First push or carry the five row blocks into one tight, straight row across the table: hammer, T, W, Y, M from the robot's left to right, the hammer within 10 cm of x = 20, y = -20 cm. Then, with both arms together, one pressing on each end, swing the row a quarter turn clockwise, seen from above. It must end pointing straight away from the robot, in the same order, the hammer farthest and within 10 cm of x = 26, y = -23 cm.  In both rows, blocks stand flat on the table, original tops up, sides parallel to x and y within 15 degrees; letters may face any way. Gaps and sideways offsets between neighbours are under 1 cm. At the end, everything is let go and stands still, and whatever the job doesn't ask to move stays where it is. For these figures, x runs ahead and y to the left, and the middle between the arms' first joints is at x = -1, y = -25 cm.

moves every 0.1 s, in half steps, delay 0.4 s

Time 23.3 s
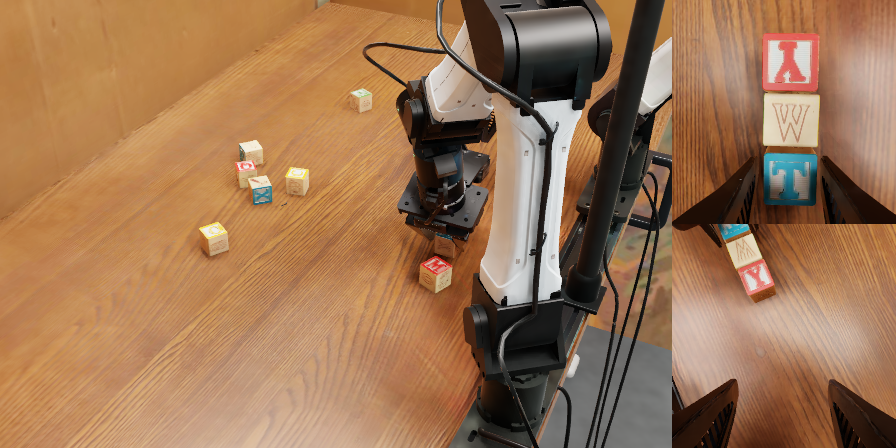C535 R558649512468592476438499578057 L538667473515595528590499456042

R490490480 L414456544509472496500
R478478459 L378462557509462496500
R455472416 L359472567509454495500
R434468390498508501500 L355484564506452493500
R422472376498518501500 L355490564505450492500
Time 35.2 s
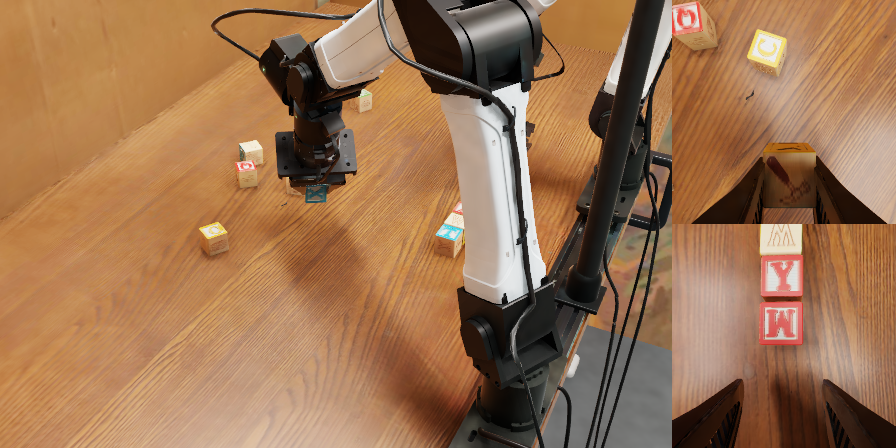C535 R553661508483590460412504547050 L496656487498591542600499509030

L622502432511556502490
L590506450509542501490
L564510465509532501490
L537500484509520501490
L521492494509514501490
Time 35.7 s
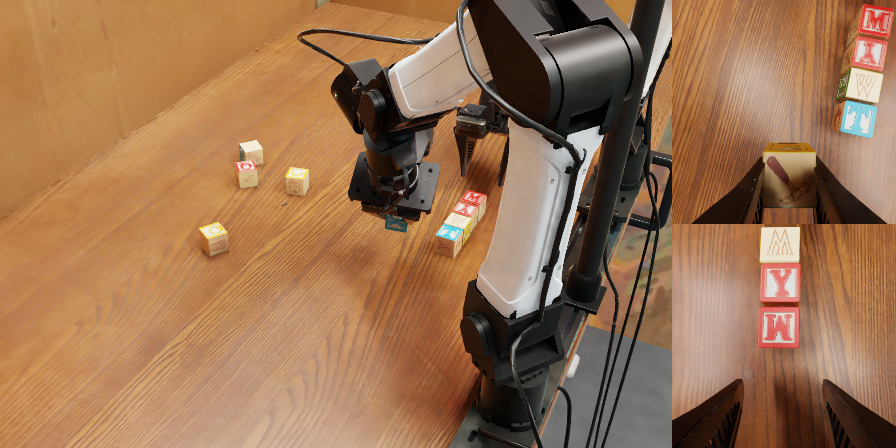C535 R552660508482589458411504546050 L523655469512589543596501472030

L512484504511510500490
L510484505511508500490
L510484505510506498490
L510484503510506498490
L510488503508506499490
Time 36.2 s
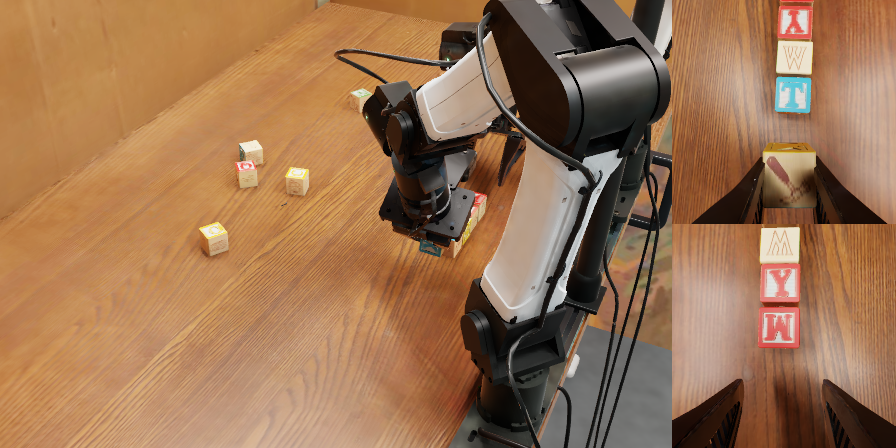C535 R552660508482589458411504546050 L532659462517590541591501459030

L507494502504504499490
L504498499
hold
hold
hold
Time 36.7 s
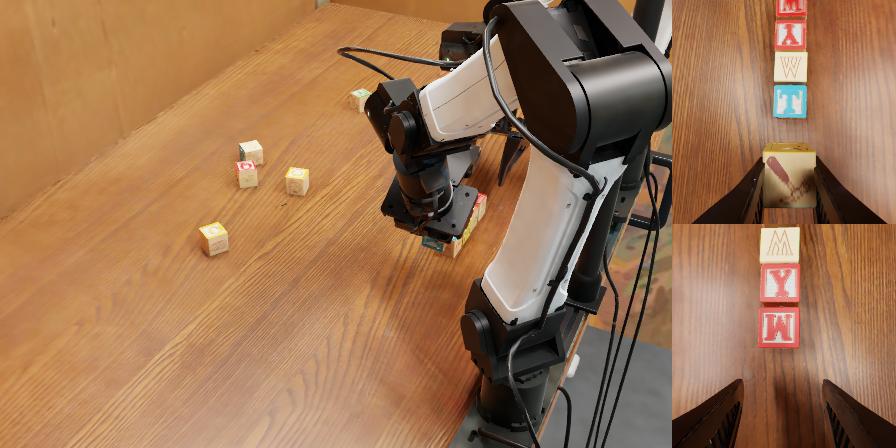C535 R552660508482589458411504546050 L533657463518588544590503457030

hold
L499516503496500500490
L498532505493500498490
L501548508489500498490
L504558505486500497490
L505552507487498499490
L505544509489496500490
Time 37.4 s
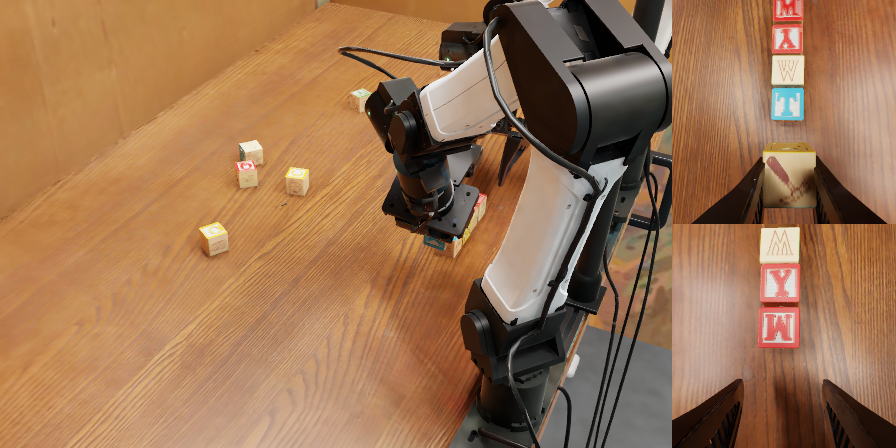C535 R552660508482589458411504546050 L533657464519588544590503456030

L504534511492496501490
L501528508494494500490
L497520503494492500490
L496516500494492502490
L495514498494494502490
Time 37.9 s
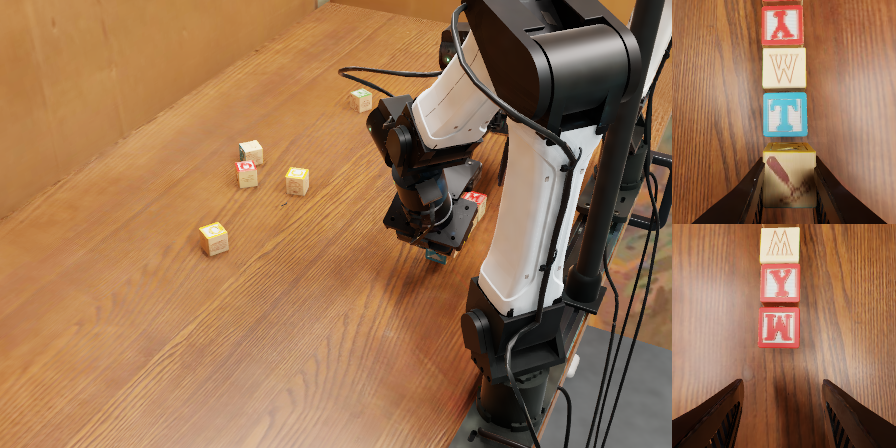C535 R552660508482589458411504546050 L535665466522589540588500453030

L494514496494494502490
L494514496494494502490
L492514497494494502490
L495510498494496500490
L497506499
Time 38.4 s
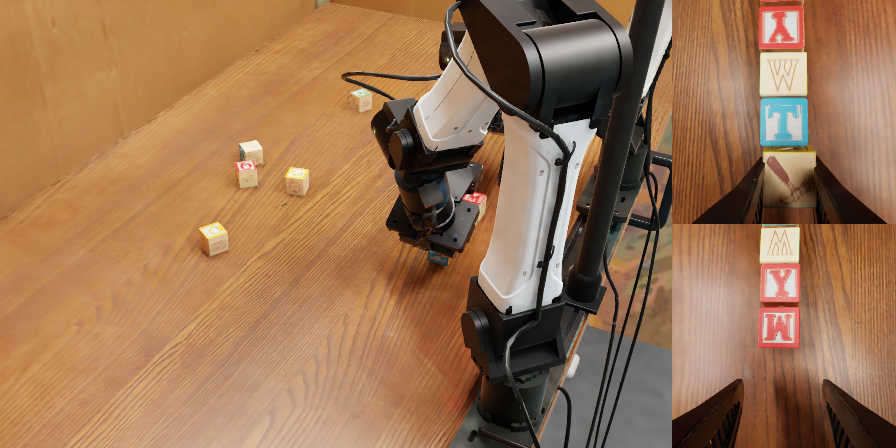C535 R552660508482589458411504546050 L536666467522589540589499453030

hold
hold
hold
hold
L497498503
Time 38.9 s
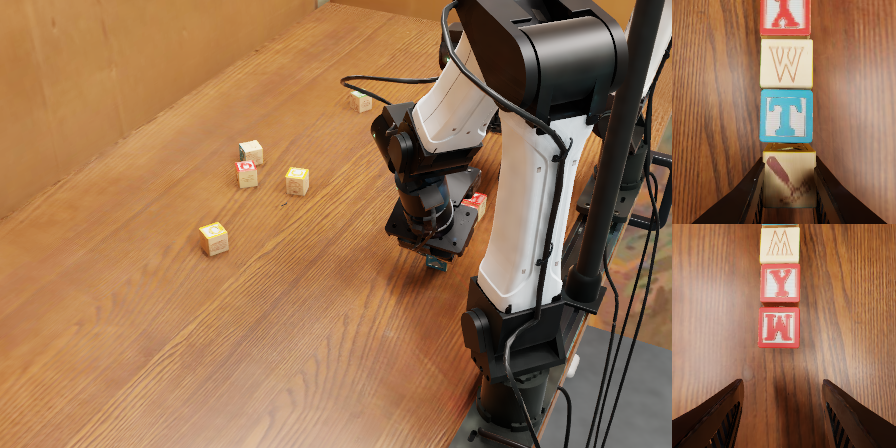C535 R552660508482589458411504546050 L535668467521590538589499455030

L497498503
hold
hold
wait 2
L498498501503500501521
L498498501503500501521
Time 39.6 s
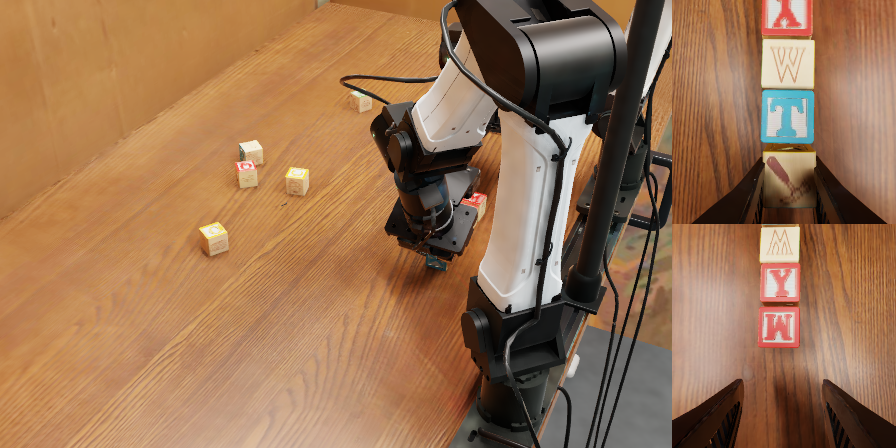C535 R552660508482589458411504546050 L535668467521590538590498456030

L500498500503500501515
hold
hold
hold
L496494489500500500500
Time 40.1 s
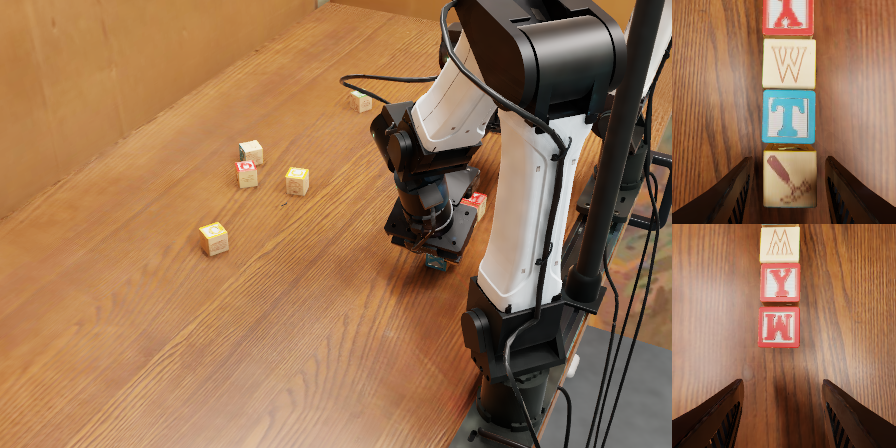C535 R552660508482589458411504546050 L535668467520590538590498456049

L491492476496500500500
L485484461493500498500
L475480452
L479476467498486494500
L490478478498472490500
L500484477491436478500
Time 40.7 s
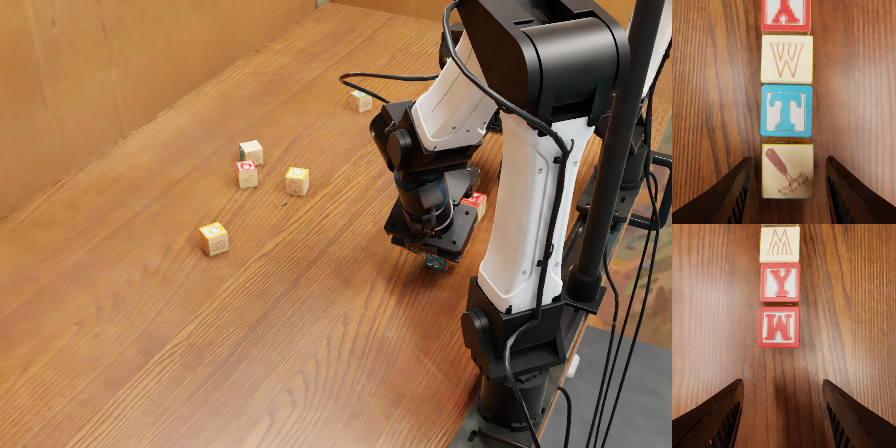C535 R552660508482589458411504546050 L534667465520591536590497456050

L497488471485404467500
L493494466479380461500
L490498463475368458500
L489504461475360456500
L490506463475358458500
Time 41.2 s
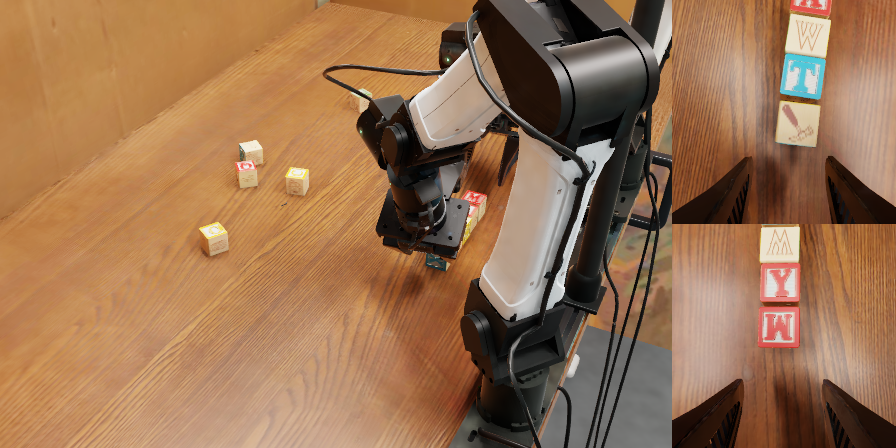C535 R552660508482589458411504546050 L531662460517591538596493473050

L489512466477366462500
L487514466478376466500
L489516470484404474500
L491514478487428482500
L497512482492456490500
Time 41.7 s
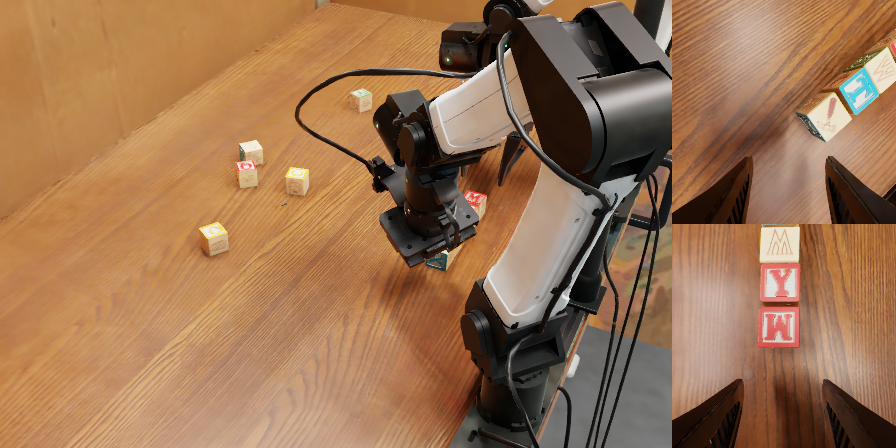C535 R552660508482589458411504546050 L531659458509592537582472549050

L500512483493474494500
L501510485492486497500
L501510487493492498500
L499508487494494500500
L501508487494496500500
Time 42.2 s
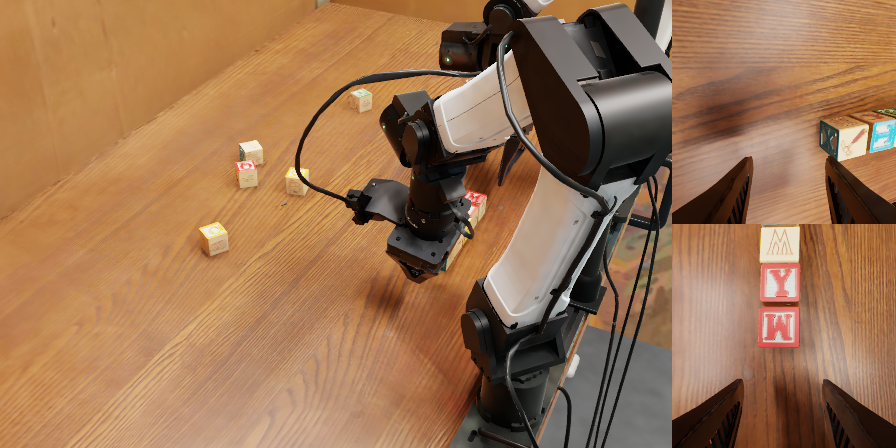C535 R552660508482589458411504546050 L530660457505594534545468584050

L502508489
L502506493
L502504495
L500504496
L501504497
